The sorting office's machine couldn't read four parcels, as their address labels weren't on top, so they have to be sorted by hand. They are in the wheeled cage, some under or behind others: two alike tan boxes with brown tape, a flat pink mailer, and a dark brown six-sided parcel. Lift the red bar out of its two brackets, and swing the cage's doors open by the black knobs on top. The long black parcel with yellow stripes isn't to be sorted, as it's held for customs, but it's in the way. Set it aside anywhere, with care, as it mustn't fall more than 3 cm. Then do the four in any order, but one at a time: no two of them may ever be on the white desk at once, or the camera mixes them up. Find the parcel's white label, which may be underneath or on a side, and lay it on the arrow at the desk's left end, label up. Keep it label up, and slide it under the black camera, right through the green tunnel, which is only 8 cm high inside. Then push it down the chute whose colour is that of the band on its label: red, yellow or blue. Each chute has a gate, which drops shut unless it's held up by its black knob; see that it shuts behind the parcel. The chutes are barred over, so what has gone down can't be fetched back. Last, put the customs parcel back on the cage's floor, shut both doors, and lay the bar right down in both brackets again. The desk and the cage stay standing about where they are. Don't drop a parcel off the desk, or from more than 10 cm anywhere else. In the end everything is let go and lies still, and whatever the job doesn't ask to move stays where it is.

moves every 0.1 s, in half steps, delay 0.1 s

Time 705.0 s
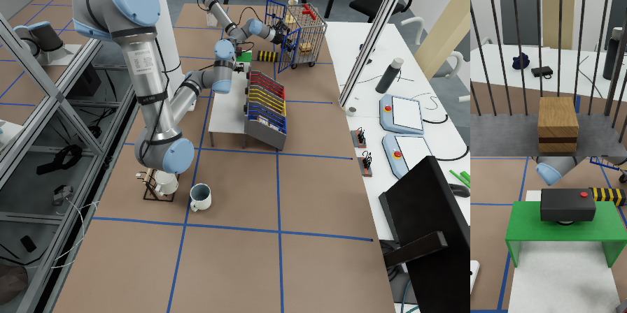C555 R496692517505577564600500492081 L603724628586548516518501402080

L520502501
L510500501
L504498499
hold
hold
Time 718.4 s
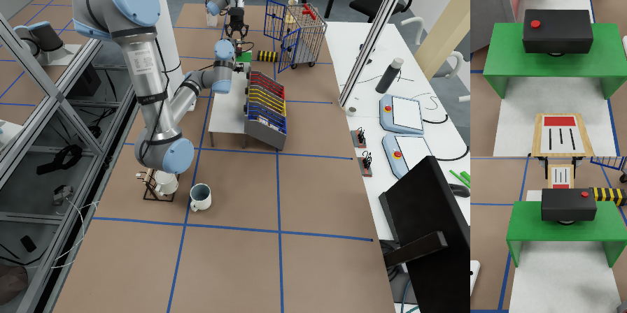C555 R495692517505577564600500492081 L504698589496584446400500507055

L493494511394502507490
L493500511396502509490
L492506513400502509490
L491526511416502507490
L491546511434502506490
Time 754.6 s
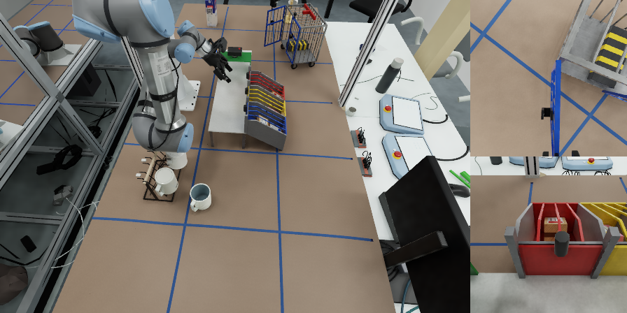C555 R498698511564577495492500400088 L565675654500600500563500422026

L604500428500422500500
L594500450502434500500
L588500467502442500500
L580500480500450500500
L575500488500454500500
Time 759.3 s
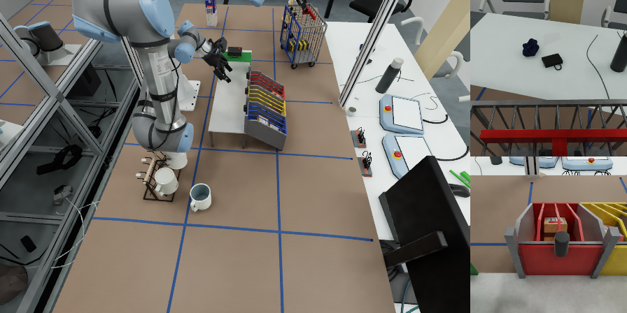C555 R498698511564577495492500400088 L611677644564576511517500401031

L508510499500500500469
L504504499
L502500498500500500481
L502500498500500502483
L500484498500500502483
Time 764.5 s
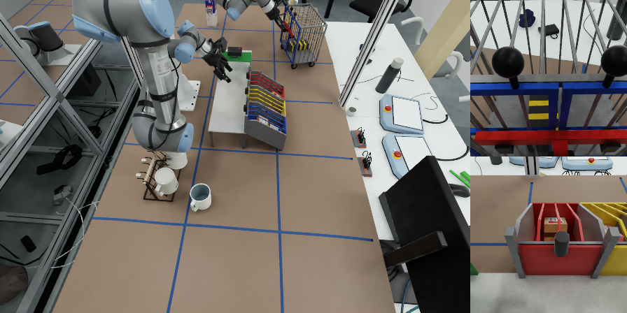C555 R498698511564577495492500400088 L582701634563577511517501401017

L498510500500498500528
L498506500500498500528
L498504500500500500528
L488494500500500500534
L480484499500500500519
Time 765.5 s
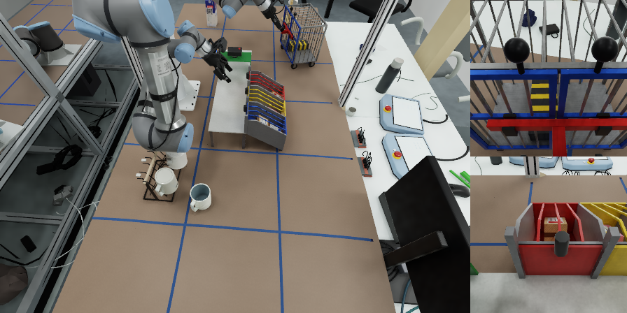C555 R498698511564577495492500400088 L574695633563577512518501402083

L440448491
L461466495
L475478497
L488488500
L494494499
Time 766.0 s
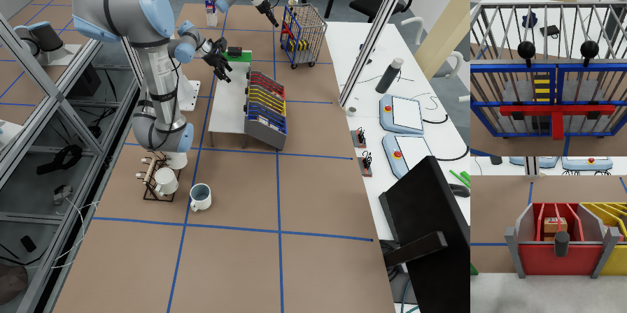C555 R498698511564577495492500400088 L567689632563577512518501402087

L496496501
hold
hold
hold
hold
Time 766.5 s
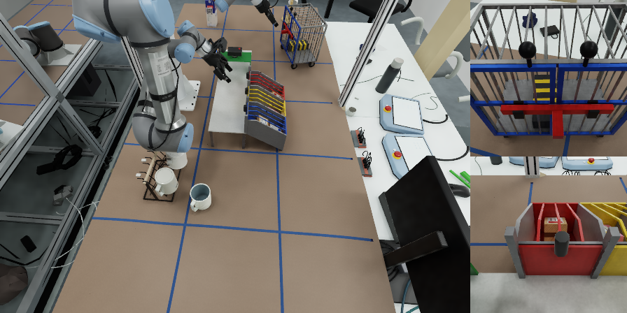C555 R498698511564577495492500400088 L566689632563577512518501402087

hold
hold
hold
hold
hold
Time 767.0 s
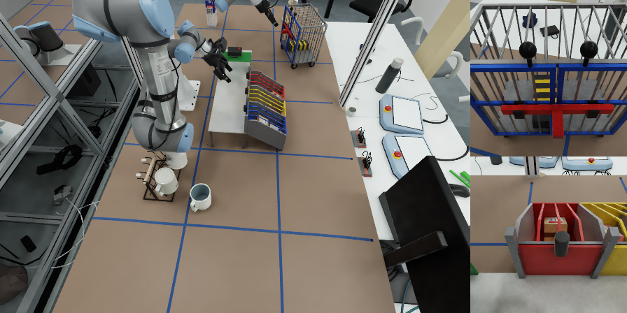C555 R498698511564577495492500400088 L566689632563577512518501402087

hold
hold
hold
hold
hold
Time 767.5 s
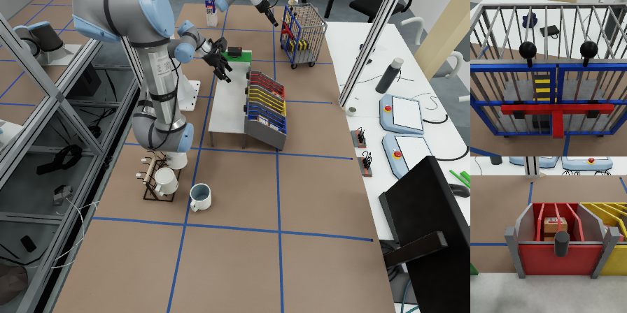C555 R498698511564577495492500400088 L566689632563577512518501402087

hold
hold
hold
hold
hold
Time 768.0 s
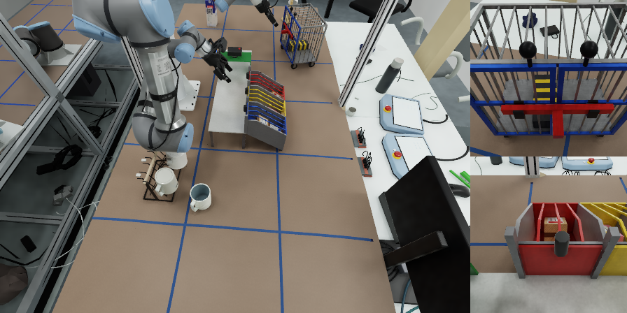C555 R498698511564577495492500400088 L566689632563577512518501402087

done
